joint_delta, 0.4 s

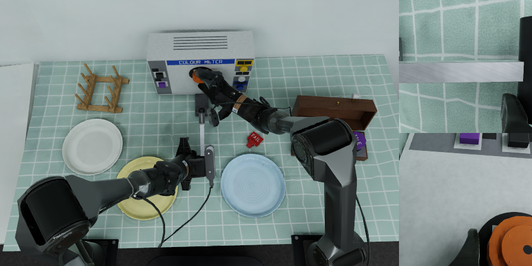R joints 22 128 -67 -34 -58 -80, 475 5 122, 63 77 -7, -1 9 100, 65. L joints -54 102 -44 65 17 -23, 263 32 33, 48 -23 -85, -87 -1 -49, 18. Camera 3 -5 858, 38 2 -92, 0 -100 -2

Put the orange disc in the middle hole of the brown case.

R501504493504503502497 L501502500488493509482
